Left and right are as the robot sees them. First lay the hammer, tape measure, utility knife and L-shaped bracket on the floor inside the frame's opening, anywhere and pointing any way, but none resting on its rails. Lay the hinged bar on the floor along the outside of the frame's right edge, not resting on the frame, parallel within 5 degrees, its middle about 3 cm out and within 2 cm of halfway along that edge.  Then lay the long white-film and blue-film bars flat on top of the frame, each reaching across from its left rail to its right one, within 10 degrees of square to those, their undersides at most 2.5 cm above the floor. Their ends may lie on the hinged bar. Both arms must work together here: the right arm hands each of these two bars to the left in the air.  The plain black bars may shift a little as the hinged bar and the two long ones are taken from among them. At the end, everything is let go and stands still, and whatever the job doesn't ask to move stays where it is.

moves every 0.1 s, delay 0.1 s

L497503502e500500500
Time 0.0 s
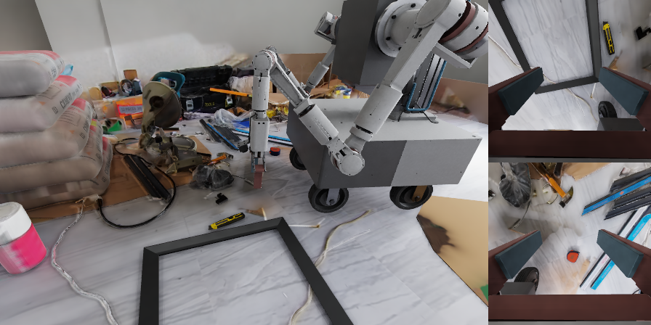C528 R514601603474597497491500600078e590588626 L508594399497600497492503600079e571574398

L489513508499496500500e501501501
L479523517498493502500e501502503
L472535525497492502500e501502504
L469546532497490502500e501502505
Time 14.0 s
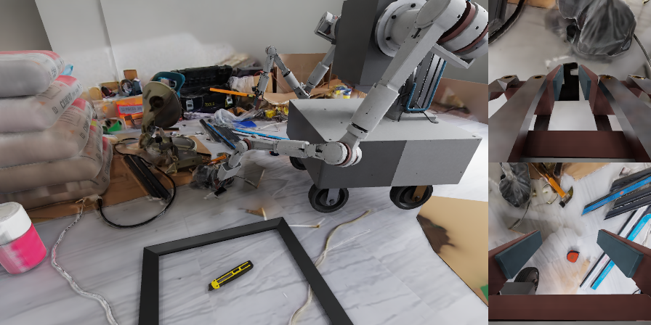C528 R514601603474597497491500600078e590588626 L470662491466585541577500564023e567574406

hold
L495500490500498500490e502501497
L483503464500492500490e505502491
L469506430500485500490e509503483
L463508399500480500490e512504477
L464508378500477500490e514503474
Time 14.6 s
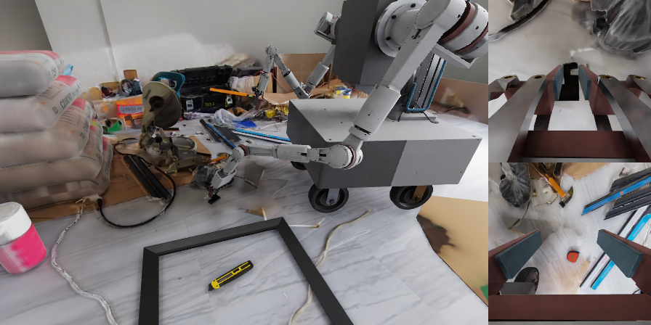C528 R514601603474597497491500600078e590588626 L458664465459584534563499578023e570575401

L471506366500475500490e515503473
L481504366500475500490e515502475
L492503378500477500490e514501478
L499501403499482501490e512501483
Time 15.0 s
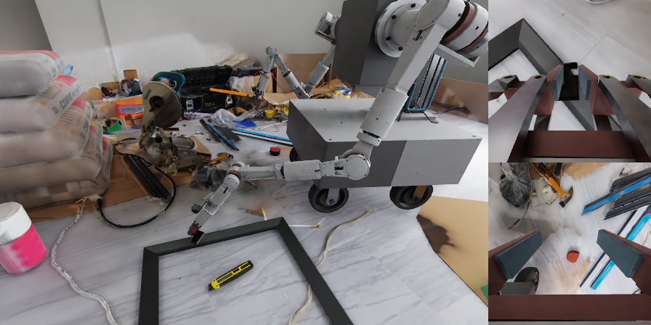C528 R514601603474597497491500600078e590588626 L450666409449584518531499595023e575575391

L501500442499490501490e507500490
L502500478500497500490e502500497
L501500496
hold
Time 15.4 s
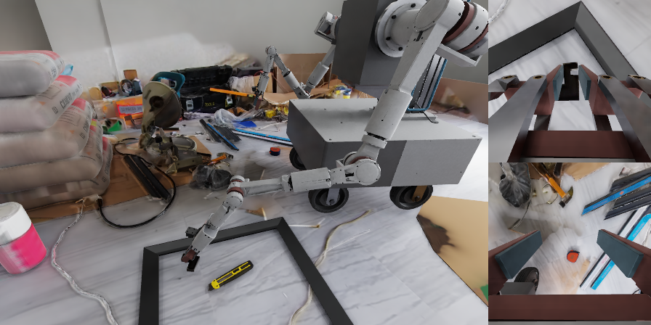C528 R514601603474597497491500600078e590588626 L451667393448585512523501597023e578576388

hold
hold
L501507500
L501512499
L501512499
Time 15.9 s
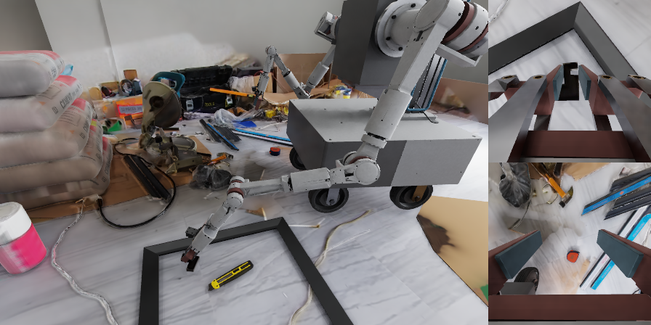C528 R514601603474597497491500600078e590588626 L451670393448585512523501597023e577575388

L500512500500499499490
L500513500
L500512500
L501506500499500500516
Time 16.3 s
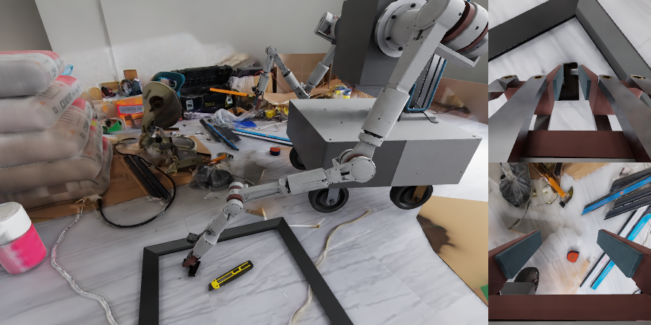C528 R514601603474597497491500600078e590588626 L451674392448585511522501598024e575575390

L500501500500500500516
L499500500500500500514
hold
hold
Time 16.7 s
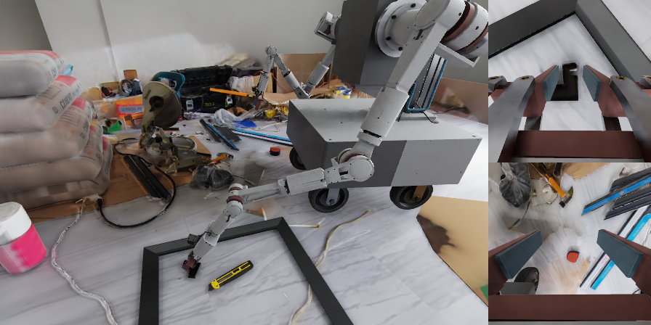C528 R514601603474597497491500600078e590588626 L451675393448585511522501598038e575575390

hold
hold
L500488500
L500476500
L500473502501500501540
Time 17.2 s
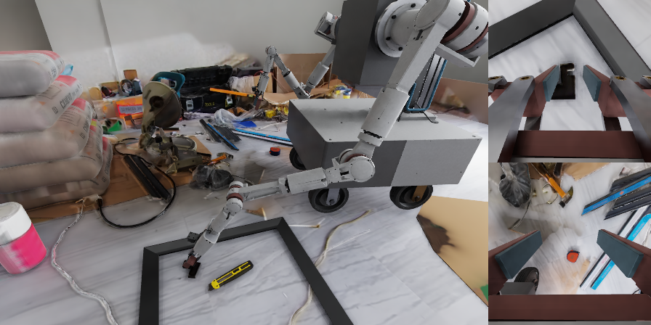C528 R514601603474597497491500600078e590588626 L451670394449585511523500597038e576575389

L500472500500500501540
L500485499500500500529
L499497499500500500510
hold
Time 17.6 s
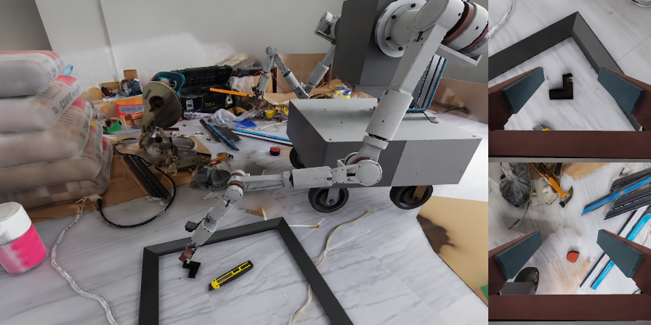C528 R514601603474597497491500600078e591588626 L450662394448584512522500597078e579576387

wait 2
R500502500e502501500
R499510502500503501500e510502501
R498519504501506501500e519504502
R500529506501507501500e527505503
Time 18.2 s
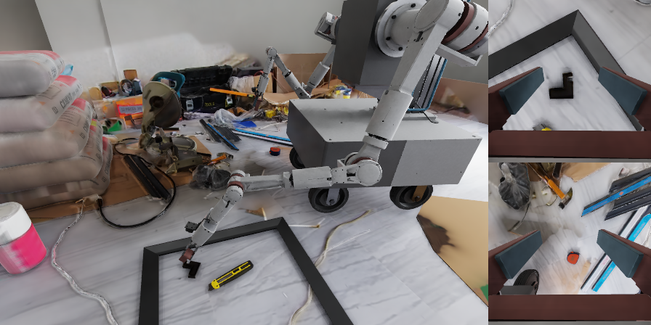C528 R513607604472596499497500600078e597589626 L450662394448584512522500597078e579576387

R501536508502509502500e537505505
R506543510503510503500e544504505
R510548510502509504500e550502506
R515552511502509503500e554499506
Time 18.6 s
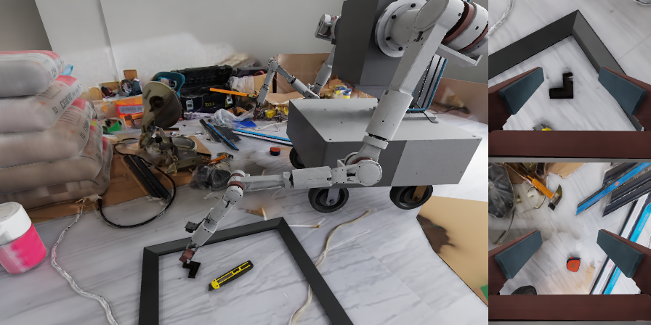C528 R514625609466594507512497599078e615589629 L450662394448584512522500597078e579576387

R521553511503509503500e554496506
R524551509502508505500e556492507
R529549507502506505500e557488507
R536547505502504504500e555485506
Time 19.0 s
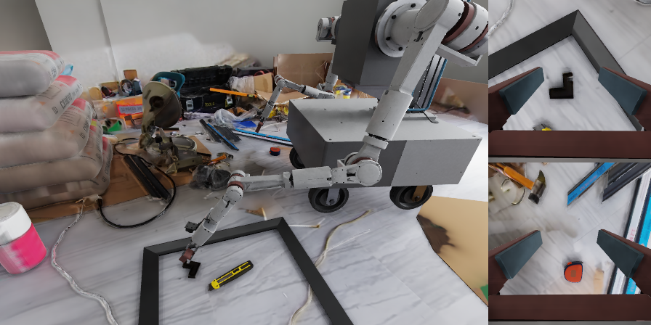C528 R522644613460591514523495597078e635586631 L450662394448584512522500597078e579576387

R538542501500503504500e551482506
R540538499499502504500e548480506
R538531497499500503500e541480505
R537526495499500502500e534482504
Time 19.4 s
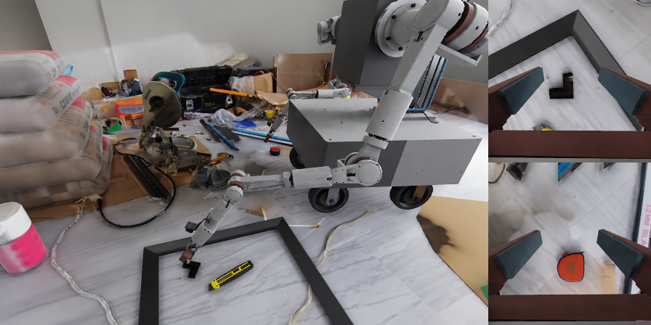C528 R537659613454588515526498597078e654579634 L450662394448584512522500597078e579576387

R531520494499500502500e527484504
R524514495498499501500e520487503
R515508497e512492501
R506503500e504497500
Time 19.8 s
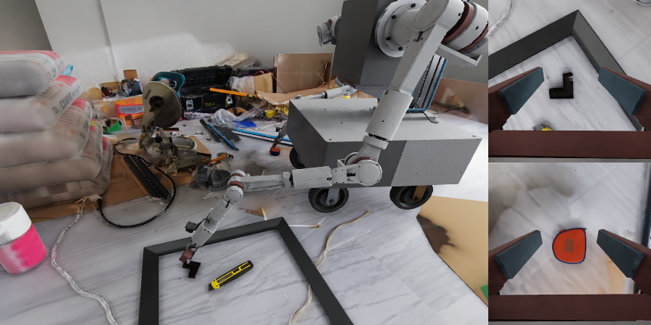C528 R547666610452587513525500597078e663574635 L450662394448584512522500597078e579576387

hold
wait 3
R501506499
R502512498
R502513498
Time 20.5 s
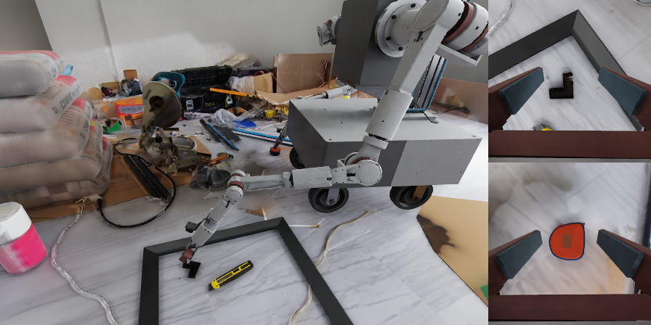C528 R548669611452587513525500597078e664574634 L450662394448584512522500597078e579576387

R502511498
R501512498
R500514499
R500514500
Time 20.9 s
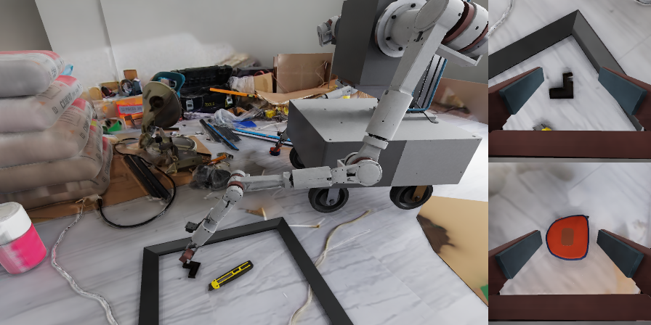C528 R548674610452587513525500597078e664574633 L450662394448584512522500597078e579576387

R500512500
R501506500500500500460
R501501500500500500460
R500500500500500500460
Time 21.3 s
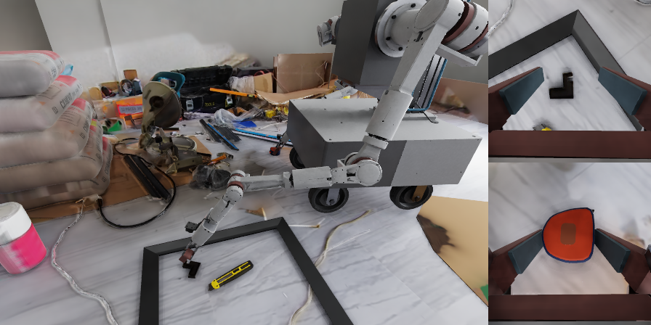C528 R548677610452587513525500597066e663575632 L450662394448584512522500597078e579576387

R500500500500501500460
R500501500500500500460
R500500499500500500460
R500488500
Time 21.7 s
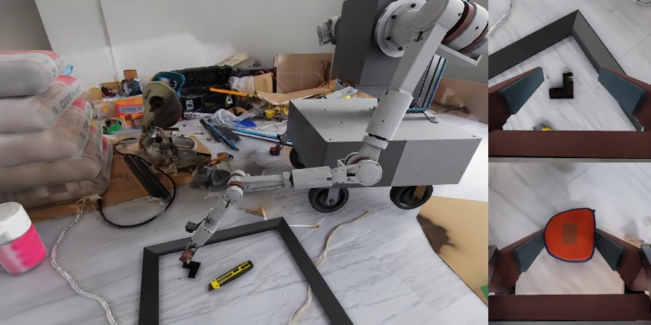C528 R548677610452587513525500597066e663575632 L450662394448584512522500597078e579576387

R500476500
R500472500
R500473500
R499485500
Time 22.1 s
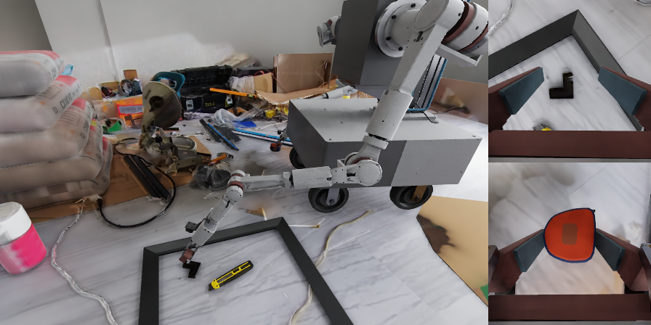C528 R548665609452587513526500597066e665574633 L450662394448584512522500597078e579576387

R499496501
hold
hold
hold
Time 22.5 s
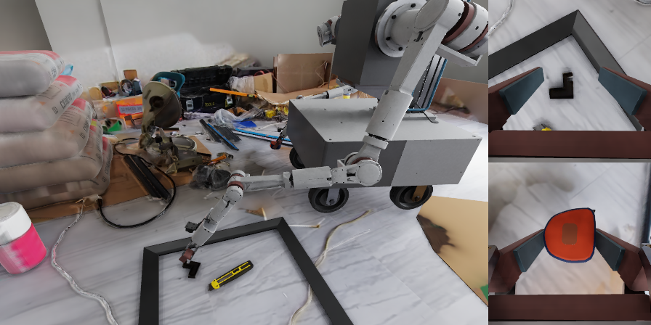C528 R548665610452587513526500597066e663574635 L450662394448584512522500597078e579576387

R495500499500498500490e496502502
R482500496500493500490e484506510
R466498494499488500490e467511520
R453494494499484500490e455512527
R446489497500482500490e447510530
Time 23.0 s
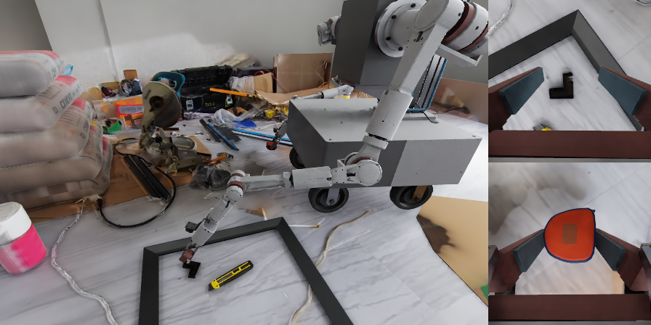C528 R536665607452588503509501600066e653576641 L450662394448584512522500597078e579576387

R446485500501483500490e446506530
R448481504501485501490e450502528
R460482505501488501490e462498522
R475487505501493501490e477498513
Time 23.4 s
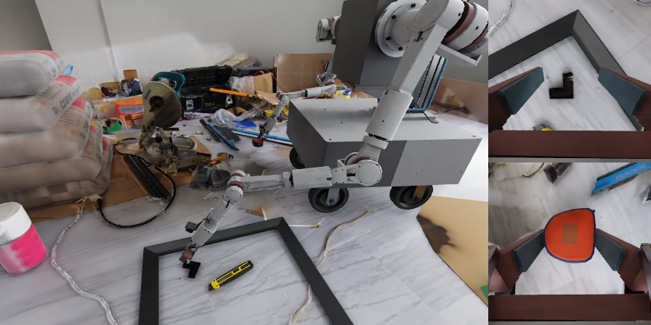C528 R515658607452587493486500599066e635578651 L450662394448584512522500597078e579576387

R490495503500497501490e492499505
R497499501
hold
hold
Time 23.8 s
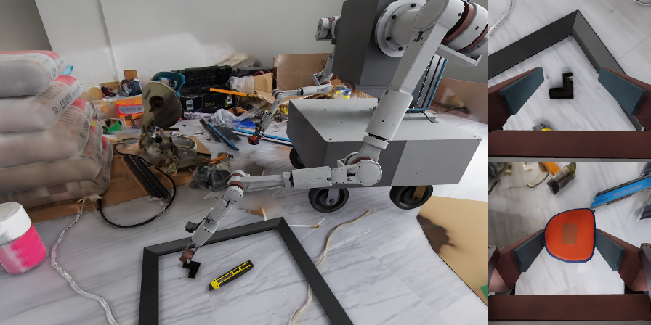C528 R513656607452587491483500599066e630578654 L450662394448584512522500597078e579576387

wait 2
R500503493500498499490e497502497
R499511472498494498490e489508491
R496518444495489497490e477513484
R496523418493483495490e465518476
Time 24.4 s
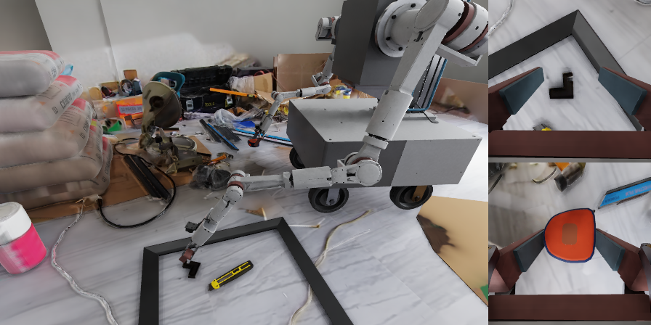C528 R513663591457589482470506595066e622582648 L450662394448584512522500597078e579576387

R496523398491477495490e455519469
R496519385491473497490e446517463
R496512380493470499490e438513459
R499507383495467500490e432507456
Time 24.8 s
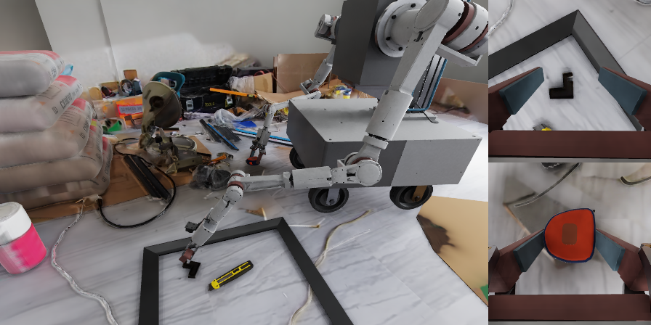C528 R513670542475587456434518573066e599587633 L450662394448584512522500597078e579576387

R496501393497467503490e429499455
R496500407499468505490e431492456
R493498425501470507490e434485457
R487497443503473508490e441480461
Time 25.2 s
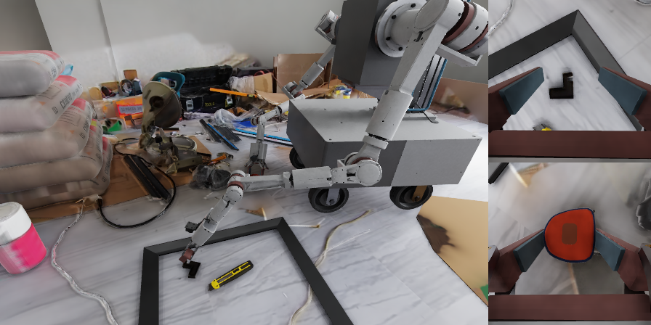C528 R511670505492585448407512534066e573584615 L450662394448584512522500597078e579576387

R480495460505477508490e447477465
R478495473505482508490e458477471
R482496484504487507490e471482480
R488498492502493504490e484489489
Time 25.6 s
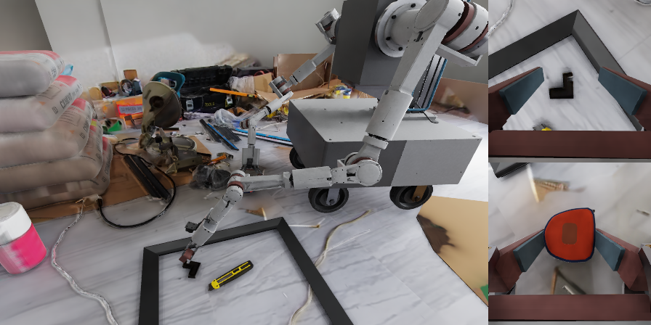C528 R504668494496587451401501511066e558578605 L450662394448584512522500597078e579576387

R495499497e494496496
hold
hold
hold
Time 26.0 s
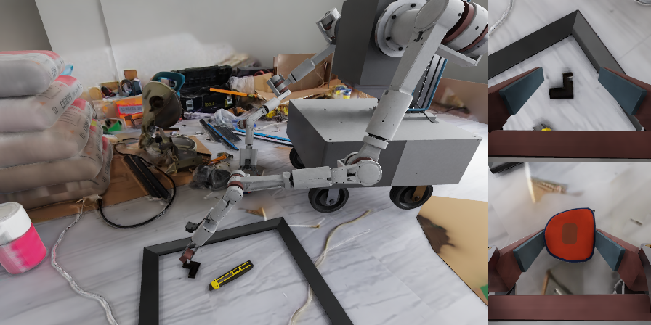C528 R503668494496587451400500509066e555576603 L450662394448584512522500597078e579576387

hold
R500506500
R500512500
R500512501
R501512501501501500490e516511487
R501513501e520512484
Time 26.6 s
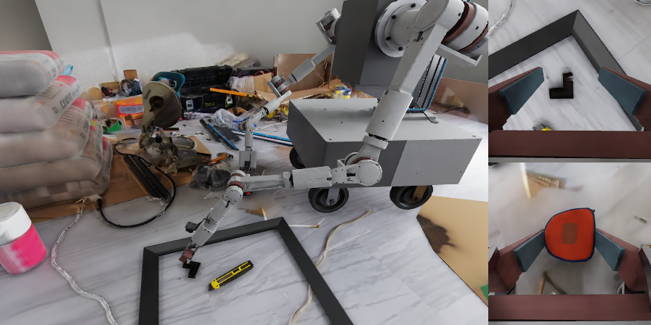C528 R501673494495588452400499509066e557577600 L450662394448584512522500597078e579576387

R501510498
R501506499500500499514
R500501500500500500512
R500500500500500500510
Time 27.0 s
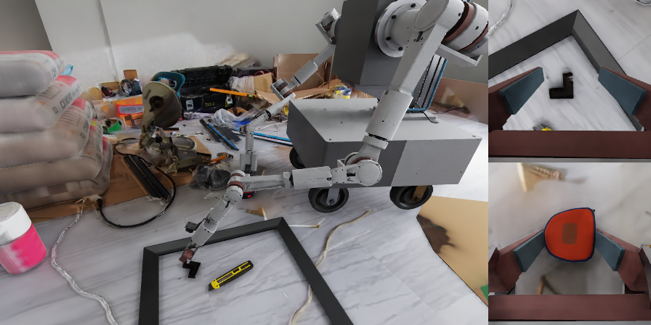C528 R503676493495587452400500509072e561579597 L450662394448585512522500597078e579576387

R500501500500500500505
hold
hold
hold
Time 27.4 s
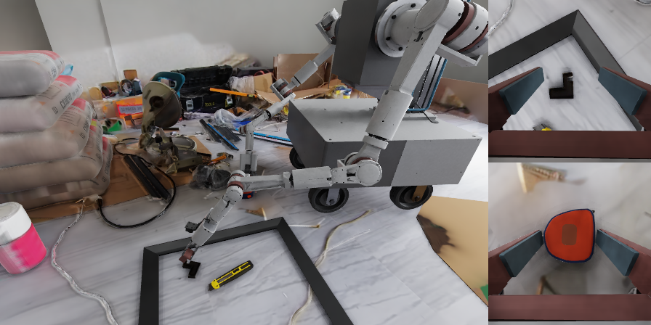C528 R503676493495587451400500509076e561579598 L450662394448585512522500597078e579576387

R500487500
R500474500
R499459500e503502509
R498450501e502501509
R496444497499501501495
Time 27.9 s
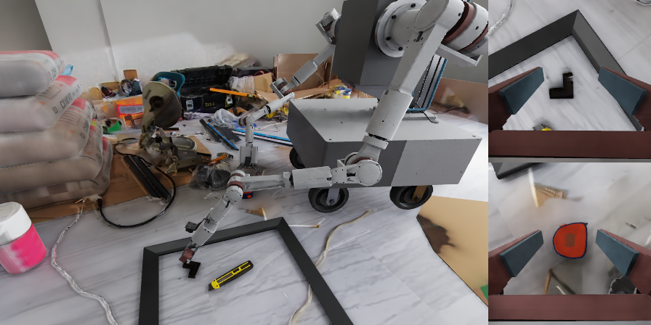C528 R503656493496587451400500509076e559578601 L450662394448585512522500597078e579576387

R498446498499500501495
R498456499499500501494
R498466500
R499482499
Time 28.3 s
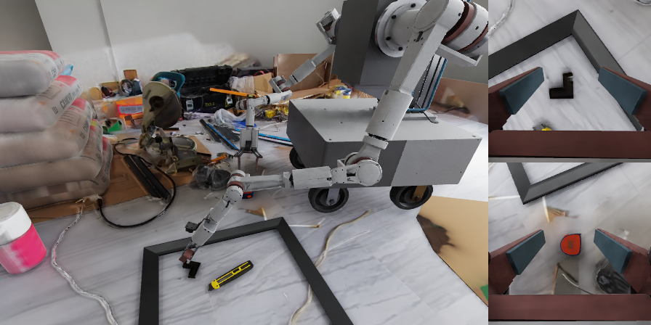C528 R503641493496587451400500509071e557577604 L450662394448585512522500597078e579576387

R499496499
hold
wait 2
R483507521499505499500e503502511
R443524577498519497500e513505537
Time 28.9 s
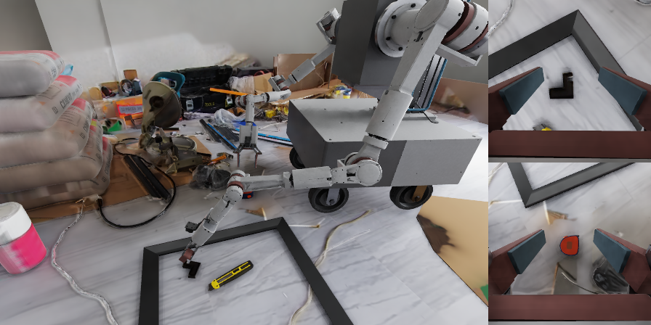C528 R500640495494587450401500512070e558577609 L450662394448585512522500597078e579576387

R409541650498534497500e525506565
R444528607500522499500e518503544
R451525630502524500500e522499547
R465516593500518501500e516499533
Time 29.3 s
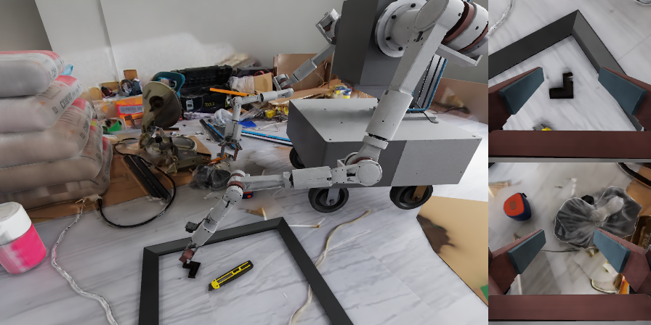C528 R469652546476586454413502549070e565578627 L450662394448585512522500597078e579576387

R470517618502519501500e519496539
R475513613502518501500e519495535
R488506565502510500500e510497519
R499501509
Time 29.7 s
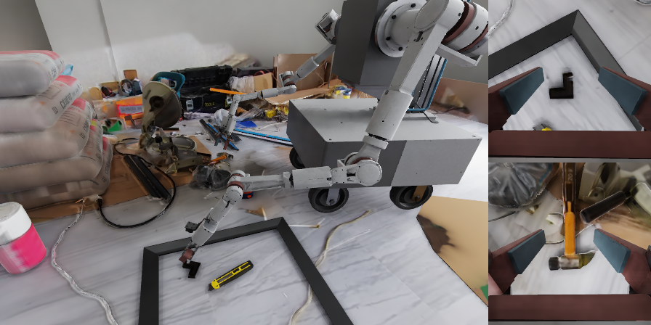C528 R461659587467587464426500567070e571576640 L450662394448585512522500597078e579576387

hold
hold
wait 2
L501501506500502500500e500500500
L504503522500507499500e499500502
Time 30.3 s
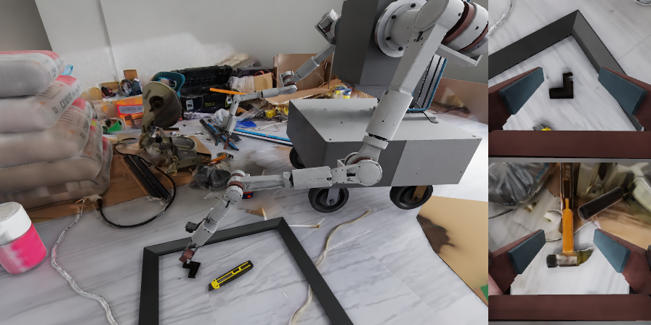C528 R461659587467587464426500567070e571577640 L450663394448585512523500597078e578576388

L507505541500514498500e496500505
L511506560500520498500e494499508
L516507574501524498500e493499509
L524507584501529498500e491499511
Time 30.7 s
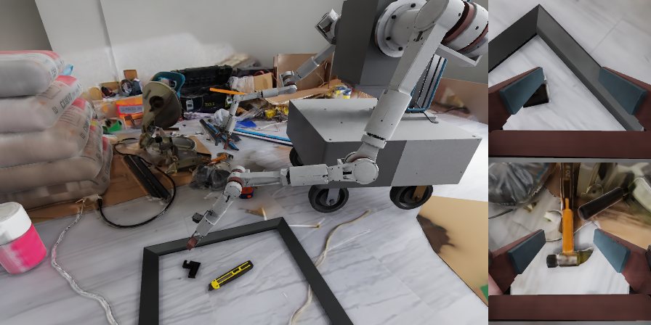C528 R461659587467587464426500567070e571577640 L456666418456586526550499587078e577576390

L531505590501532499500e491498512
L537503593503533500500e490498513
L544501591503535500500e490498514
L549498586504534501500e490497514
